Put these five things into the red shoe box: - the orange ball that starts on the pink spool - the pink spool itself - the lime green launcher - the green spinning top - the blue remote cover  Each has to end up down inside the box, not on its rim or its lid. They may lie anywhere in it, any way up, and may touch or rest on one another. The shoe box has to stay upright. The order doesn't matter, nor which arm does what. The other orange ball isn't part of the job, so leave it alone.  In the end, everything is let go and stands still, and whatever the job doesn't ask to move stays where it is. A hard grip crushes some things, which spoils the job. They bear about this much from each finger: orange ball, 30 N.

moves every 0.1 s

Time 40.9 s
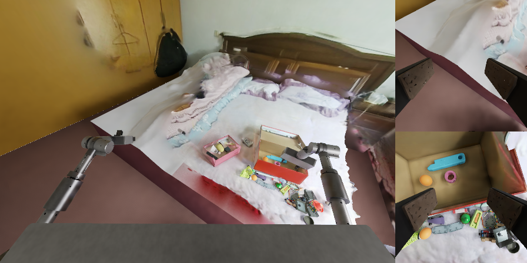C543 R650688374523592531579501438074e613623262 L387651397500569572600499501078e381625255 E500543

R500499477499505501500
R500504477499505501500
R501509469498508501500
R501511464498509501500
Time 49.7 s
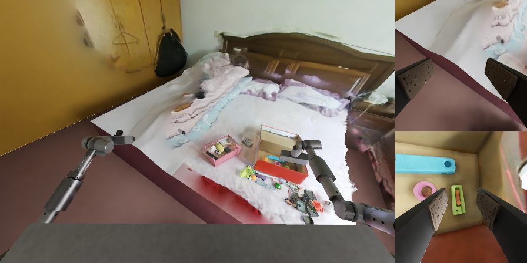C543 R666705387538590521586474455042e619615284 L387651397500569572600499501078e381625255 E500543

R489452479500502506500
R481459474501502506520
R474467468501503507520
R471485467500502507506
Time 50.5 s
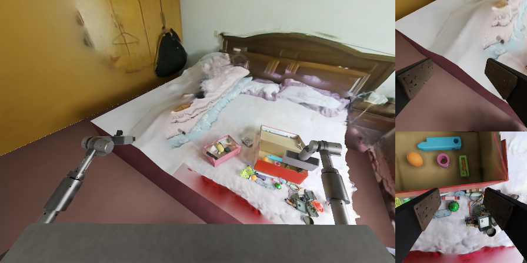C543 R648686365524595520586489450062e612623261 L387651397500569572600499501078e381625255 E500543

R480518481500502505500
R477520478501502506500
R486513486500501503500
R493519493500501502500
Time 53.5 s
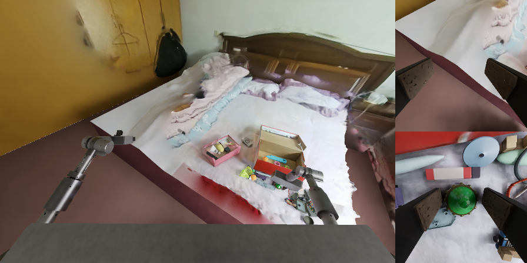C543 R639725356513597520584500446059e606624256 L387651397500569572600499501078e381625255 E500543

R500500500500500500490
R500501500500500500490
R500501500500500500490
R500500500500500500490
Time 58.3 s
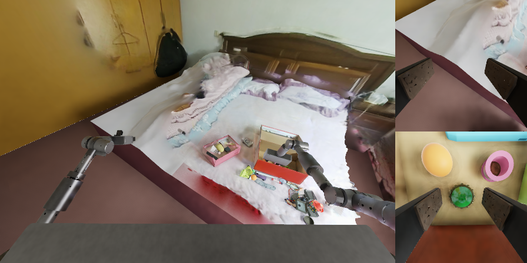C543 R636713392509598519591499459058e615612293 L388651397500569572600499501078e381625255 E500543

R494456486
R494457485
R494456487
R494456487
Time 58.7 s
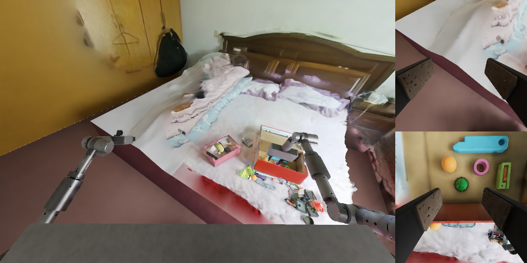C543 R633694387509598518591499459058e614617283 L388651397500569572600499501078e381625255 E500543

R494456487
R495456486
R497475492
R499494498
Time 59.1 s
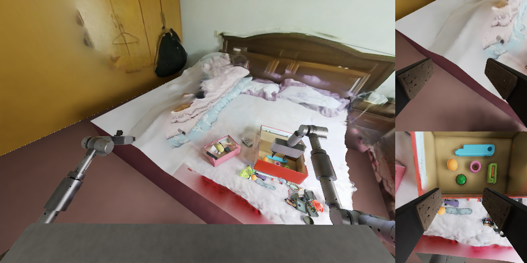C543 R631680383509598518591499459058e614618280 L388651397500569572600499501078e381625255 E500543

hold
hold
hold
hold
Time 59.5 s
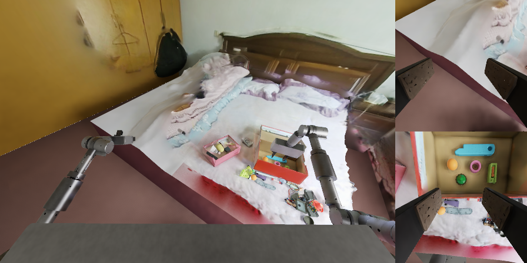C543 R631680383509598518591499459058e614619279 L388651397500569572600499501078e381625255 E500543

hold
hold
hold
hold
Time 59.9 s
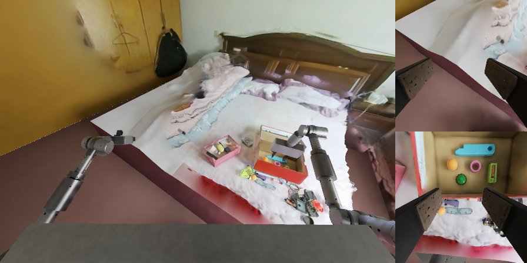C543 R631680383509598518591499459058e614619279 L388651397500569572600499501078e381625255 E500543

hold
hold
hold
hold
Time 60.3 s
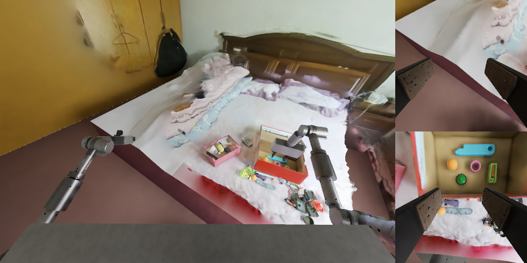C543 R631680383509598518591499459058e614619279 L388651397500569572600499501078e381625255 E500543

done
